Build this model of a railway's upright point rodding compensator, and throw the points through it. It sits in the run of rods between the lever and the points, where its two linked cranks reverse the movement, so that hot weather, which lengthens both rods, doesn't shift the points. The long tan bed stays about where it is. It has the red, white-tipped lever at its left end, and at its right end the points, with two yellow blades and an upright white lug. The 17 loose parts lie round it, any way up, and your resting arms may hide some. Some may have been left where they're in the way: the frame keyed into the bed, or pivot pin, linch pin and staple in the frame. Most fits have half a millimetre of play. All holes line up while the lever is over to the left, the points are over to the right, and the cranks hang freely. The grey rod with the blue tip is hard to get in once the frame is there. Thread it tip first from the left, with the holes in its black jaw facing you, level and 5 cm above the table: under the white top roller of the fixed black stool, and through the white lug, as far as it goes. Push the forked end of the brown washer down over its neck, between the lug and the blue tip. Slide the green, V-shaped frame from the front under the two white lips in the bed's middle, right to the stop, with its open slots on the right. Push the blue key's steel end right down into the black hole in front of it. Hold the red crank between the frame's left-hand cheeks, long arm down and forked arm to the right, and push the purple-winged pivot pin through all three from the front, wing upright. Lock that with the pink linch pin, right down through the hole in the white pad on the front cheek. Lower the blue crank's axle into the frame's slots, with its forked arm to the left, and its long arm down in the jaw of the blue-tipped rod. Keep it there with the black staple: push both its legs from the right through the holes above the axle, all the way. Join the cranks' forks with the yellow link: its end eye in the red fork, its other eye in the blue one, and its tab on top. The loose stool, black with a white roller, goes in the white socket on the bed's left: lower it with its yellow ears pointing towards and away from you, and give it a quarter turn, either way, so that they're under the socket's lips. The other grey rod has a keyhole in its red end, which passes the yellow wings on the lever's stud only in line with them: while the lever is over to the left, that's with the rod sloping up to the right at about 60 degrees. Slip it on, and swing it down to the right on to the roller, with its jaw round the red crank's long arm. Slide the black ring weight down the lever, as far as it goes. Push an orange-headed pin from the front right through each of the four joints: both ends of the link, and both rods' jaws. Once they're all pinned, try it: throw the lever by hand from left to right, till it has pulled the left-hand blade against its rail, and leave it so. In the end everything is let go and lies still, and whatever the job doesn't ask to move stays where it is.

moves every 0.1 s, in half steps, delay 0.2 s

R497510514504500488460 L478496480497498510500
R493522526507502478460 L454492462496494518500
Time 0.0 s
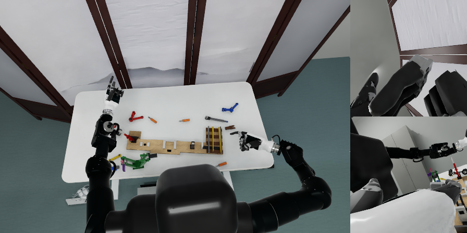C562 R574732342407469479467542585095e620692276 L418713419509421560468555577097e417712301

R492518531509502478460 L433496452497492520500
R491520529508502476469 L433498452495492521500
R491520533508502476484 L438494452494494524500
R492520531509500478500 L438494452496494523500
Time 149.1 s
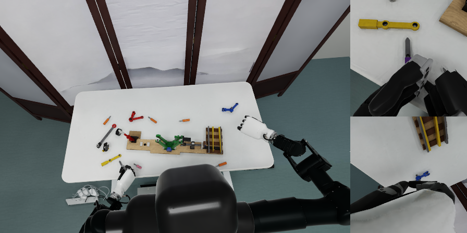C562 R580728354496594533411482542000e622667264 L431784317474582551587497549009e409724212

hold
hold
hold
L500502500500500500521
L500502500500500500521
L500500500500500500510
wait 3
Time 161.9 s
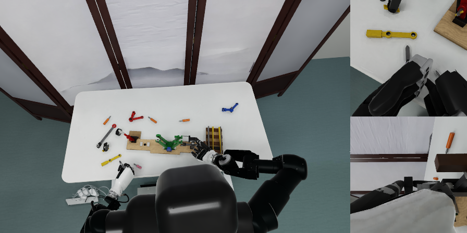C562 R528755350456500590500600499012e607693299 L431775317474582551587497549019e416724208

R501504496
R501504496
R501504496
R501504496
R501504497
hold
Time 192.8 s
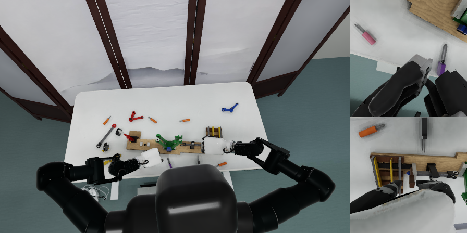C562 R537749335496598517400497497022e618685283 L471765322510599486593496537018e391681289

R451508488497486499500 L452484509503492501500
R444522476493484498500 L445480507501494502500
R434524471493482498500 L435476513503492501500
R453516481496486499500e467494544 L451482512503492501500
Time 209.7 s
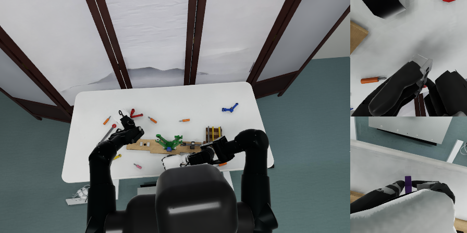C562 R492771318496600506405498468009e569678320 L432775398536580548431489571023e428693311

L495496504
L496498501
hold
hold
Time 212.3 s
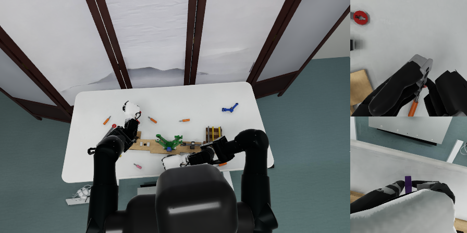C562 R492771318496600506405498468009e569678320 L438768398489595528539478590023e437681313

L499500496500522530490
L501502496498524530490
L508500497500526530490
L508500497500524530490
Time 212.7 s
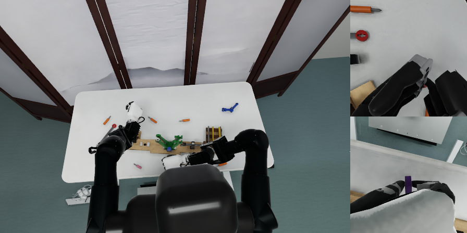C562 R492771318496600506405498468009e569678320 L438768397475592530557488582023e439680313

L508500497503524531490e504500501
L510498498503524531490e498500501
L501500497502522529490
L502498499505522530490
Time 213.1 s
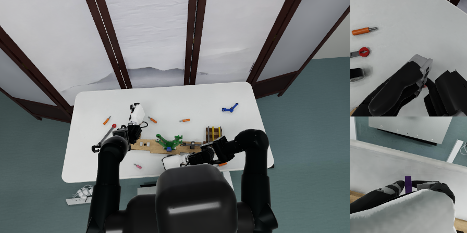C562 R492771318496600506405498468009e569678320 L439768396461584538572503569023e442680313

L513496502507524530490
L520496501507526530490e498506501
L525500499508524529490e494510500
L520506497512520526490
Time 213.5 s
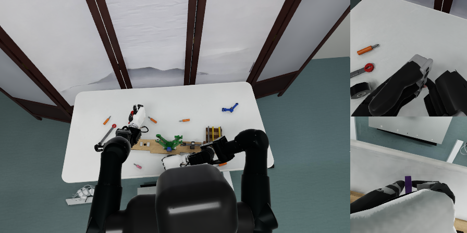C562 R492771318496600506405498468009e569678320 L439767397451572549581518556023e444681313

L518510496507512514490
L512518493501504504490
L504520499e472518500
L502522499e464520500
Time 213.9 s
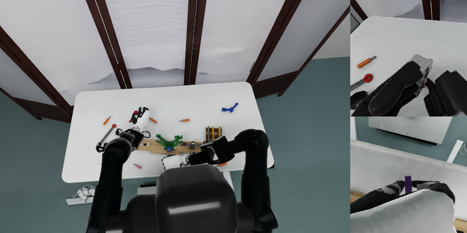C562 R492771318496600506405498468009e569678320 L442768397447561559584527548023e444684313

L487520498
L493518498
L499516498
L503518497e474518499
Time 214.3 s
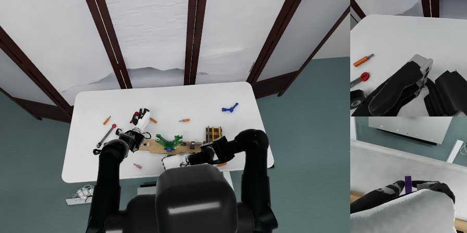C562 R492771318496600506405498468009e569678320 L442771397447561559584527548023e439687313

L506518498e469518496
L487512498
L491504499
hold
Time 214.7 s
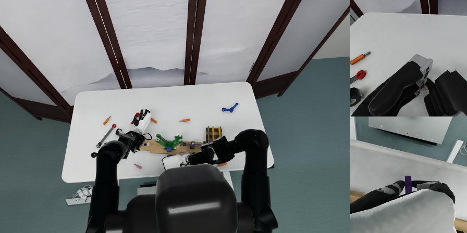C562 R492771318496600506405498468009e569678320 L443774397447561559584527547023e436690313

hold
L502502499500500500520
L502502499500500500520
L499502498500500500515
L500502500500500500505
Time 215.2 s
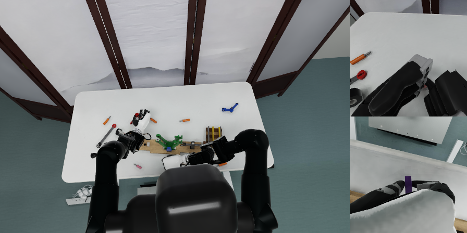C562 R492771318496600506405498468009e569678320 L442774397447561559584527547026e436690313

hold
hold
hold
hold
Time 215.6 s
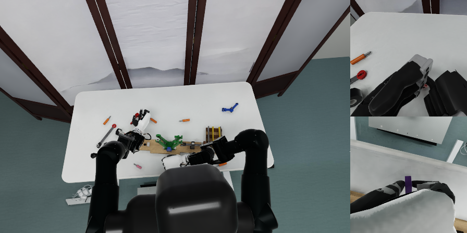C562 R492771318496600506405498468009e569678320 L442774397447561559584527547031e436690313

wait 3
L503490501
L504480505
L503468509
L502464512e474478499
L502464512e467480497
L491466510
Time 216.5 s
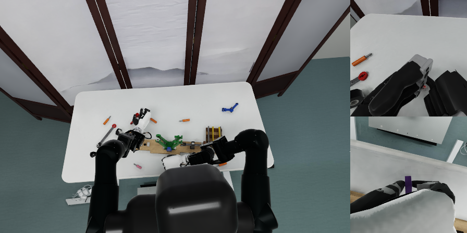C562 R492771318496600506405498468009e569678320 L444771397448561559584527546031e436687313

L482480504496488489481
L477490502494478477481
L472496500494474472494
L476500498493474470500e463504492
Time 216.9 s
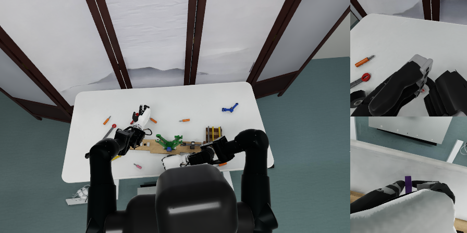C562 R492771318496600506405498468009e569678320 L443766398448565555583523551023e431684312

L480504497493474470500e463508492
L473506495494472472500
L479504495494474472500
L484502497496474472500
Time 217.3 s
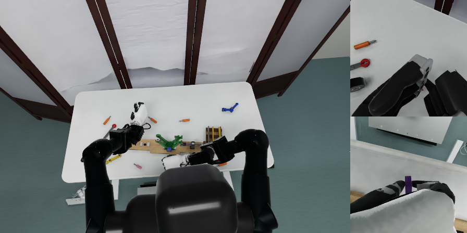C562 R492771318496600506405498468009e569678320 L440766398455578542575508565017e425685311

L484502497498474471500
L486504497498474471500
L486504497498472471500
L489502498499472473500
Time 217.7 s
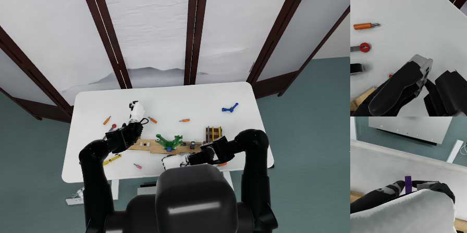C562 R492771318496600506405498468009e569678320 L439766398468589531560494580017e422686310

L488502496499472473500
L488504496499474473500
L488506496499474473500
L490506497498472471500
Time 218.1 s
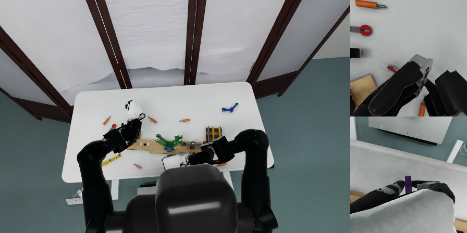C562 R492771318496600506405498468009e569678320 L438766397480595525544486589017e420688309

L490506497499472473500
L490506495499472473500
L491508493499472473500
L489506493499470473500
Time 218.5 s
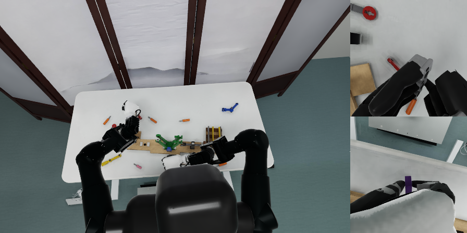C562 R492771318496600506405498468009e569678320 L437767397496598521521480596017e418690309

L491508493499470473500
L491510493499472475500
L491512493499472475500
L491512493499470473500
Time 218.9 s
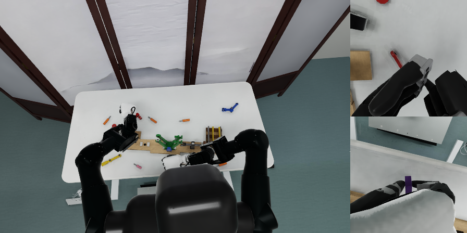C562 R492771318496600506405498468009e569678320 L436768396513597521494479598017e417693308

L490512491497470474500
L490512491497470475500
L490512491497470475500
L493512492498474477500
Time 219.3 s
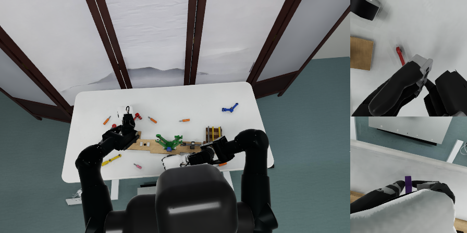C562 R492771318496600506405498468009e569678320 L435770395526594524472484595017e416695307

L498500501502486487500
L497502499500488489500
L494506496499484485500
L490506495499482485500
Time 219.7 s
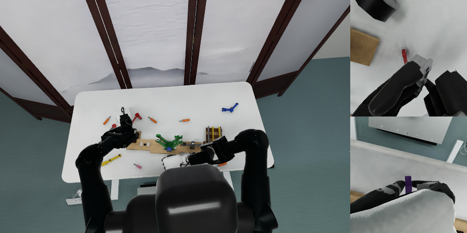C562 R492771318496600506405498468009e569678320 L434772393536589527454492589017e416694307

L490504497499486492500
L492500501
L499494504
hold
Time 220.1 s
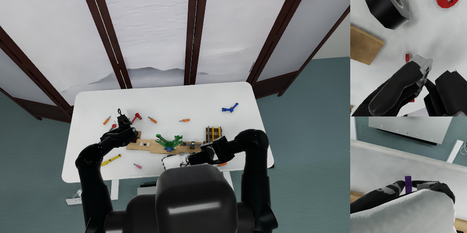C562 R492771318496600506405498468009e569678320 L433774393540587530446496584017e416694307

hold
hold
hold
L506510500500492500500
L513518500500482500500
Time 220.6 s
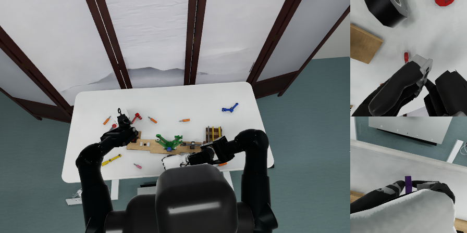C562 R492771318496600506405498468009e569678320 L433773393540587530446495584017e418693308

L519514506502490499500
L519510512
L505510502
L504516499e519500506
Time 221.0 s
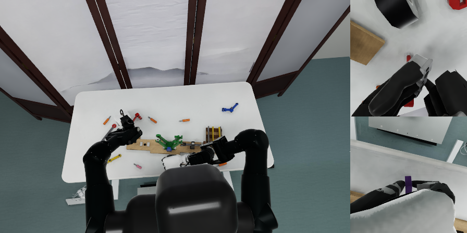C562 R492771318496600506405498468009e569678320 L434776393537586534440495579017e424692310

L503516501e524500506
L509506507
L506508504
L503514501
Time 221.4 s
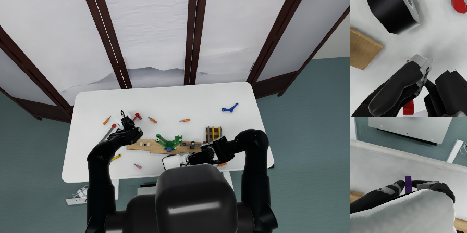C562 R492771318496600506405498468009e569678320 L434779393537587533439496579017e427693311

L504518499
L504514499
L501508497
L499504498
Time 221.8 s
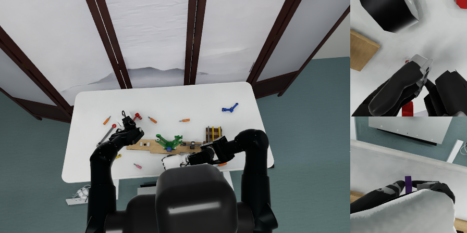C562 R492771318496600506405498468009e569678320 L435781394537586534440495580017e428695311

hold
hold
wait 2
L499500498500500500484
L500500500500500500484
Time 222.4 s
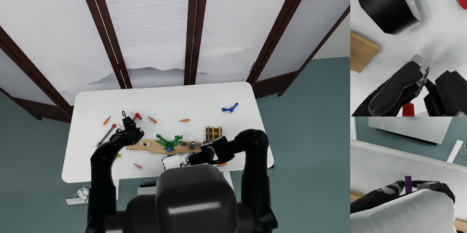C562 R492771318496600506405498468009e569678320 L435782394538586534440495580017e429696311

hold
hold
hold
hold
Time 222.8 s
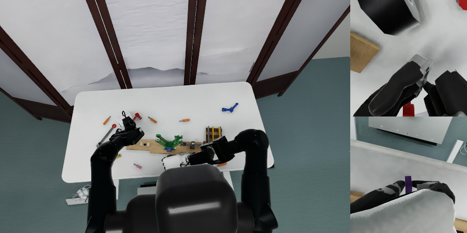C562 R492771318496600506405498468009e569678320 L435782394537586534440495580005e429696311

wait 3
L500482500
L500466500
L495450504
L496448506
L496466506e503466503
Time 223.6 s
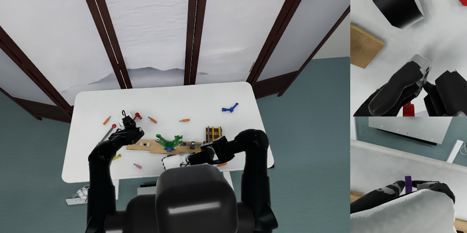C562 R492771318496600506405498468009e569678320 L436777393538587532440496580005e427692311

L498484505e508482504
L504492505
L506496504
L505496502
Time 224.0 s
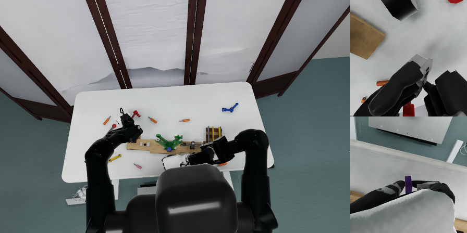C562 R492771318496600506405498468009e569678320 L435773393537587533439496579005e427687312

L503496503
L503496503
L501498502
hold
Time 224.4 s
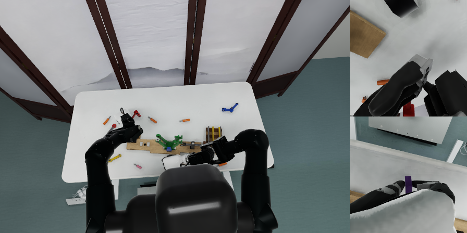C562 R492771318496600506405498468009e569678320 L435773394538587533440496580005e426685311

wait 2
L527468475503512490500
L554438450506526483500
L557424441507530478500
L554428438507530478500e450418467
L545444443508526480500e464436471
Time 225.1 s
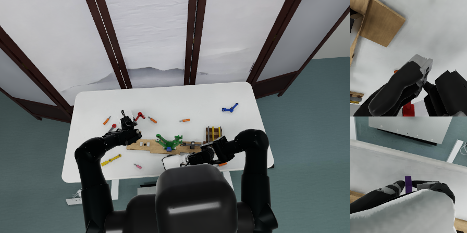C562 R492771318496600506405498468009e569678320 L444766386549582530450498587005e420678309

L538454452506522483500
L535464455503520486500
L534472453505520483500
L537476450506524481500
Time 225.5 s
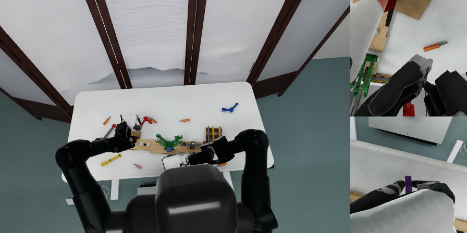C562 R492771318496600506405498468009e569678320 L456754374566572521470500595005e411667303

L526484461503518486500
L523492464503516486500
L529498462503518486500
L522504462502516487500
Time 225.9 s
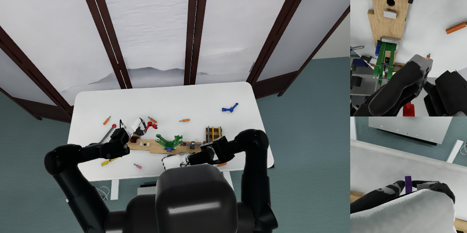C562 R492771318496600506405498468009e569678320 L463750366575565513484499599005e406665299

L513504476501510491500e474522488
L508512482500508494500e478528491
L506520481499508492500
L505520483500506494500
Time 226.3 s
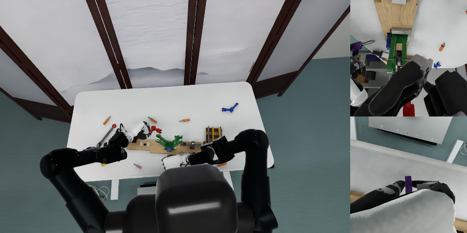C562 R492771318496600506405498468009e569678320 L468750360581558505496497600005e402669297

L502516489501504496500
L505514490501506496500
L505514490501506496500
L505514490499504496500
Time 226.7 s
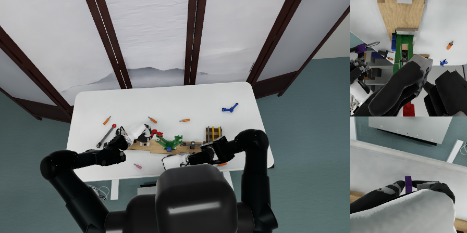C562 R492771318496600506405498468009e569678320 L470752357584554501501496600005e400672297

L507514489499504496500e487524494
L506508493e487522494
L492512496
L493506498
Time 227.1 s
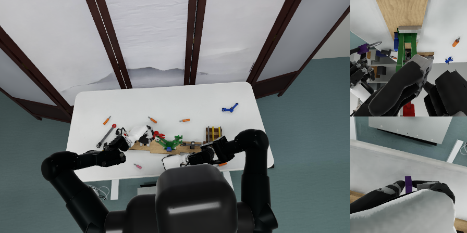C562 R492771318496600506405498468009e569678320 L472754355585552498505495600005e399675297

L495504498
L497502499
hold
hold
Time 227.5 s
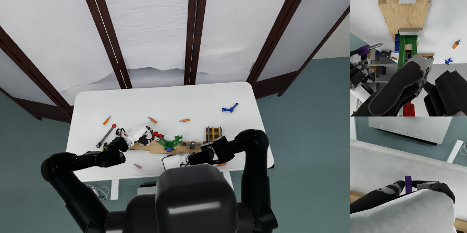C562 R492771318496600506405498468009e569678320 L471754355585552499504496600005e398676296

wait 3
L506512498502500499500
L508520499
L511522496
L508514497
L506512500501502497500e495522498
L506512500e494526496
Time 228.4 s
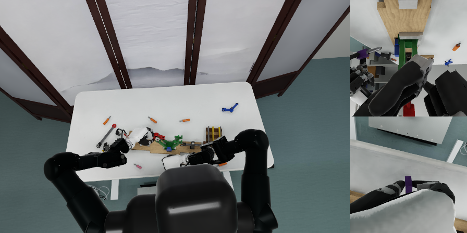C562 R492771318496600506405498468009e569678320 L472758355586552499504495600005e399679297

L501520497
L502518499
L509514501
L508508499
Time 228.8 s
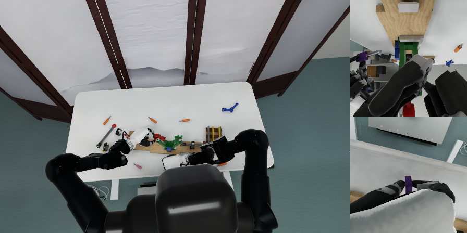C562 R492771318496600506405498468009e569678320 L473760355586551499504495600005e399683297

L504502501e497510497
Le494508496
L496504499
hold
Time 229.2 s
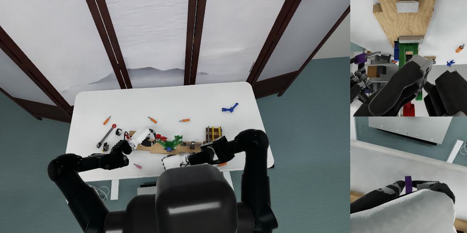C562 R492771318496600506405498468009e569678320 L474761355586551499505495600005e399684297

hold
L499506503
L499512503
L502510499
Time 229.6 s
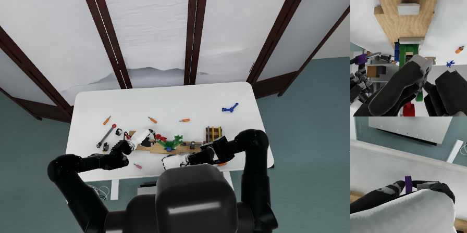C562 R492771318496600506405498468009e569678320 L474761355586551499504495600005e399685297

L503504497
Le496510495
Le496510495
L499504498
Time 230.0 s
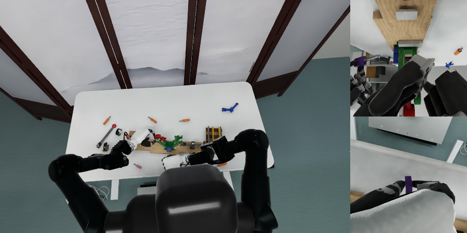C562 R492771318496600506405498468009e569678320 L474762355586551499504494600005e399686297

hold
hold
L502504499
L502510499
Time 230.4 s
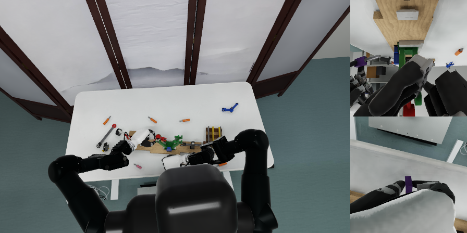C562 R492771318496600506405498468009e569678320 L474763355586551499504495600005e398687297

L502508499
hold
hold
hold
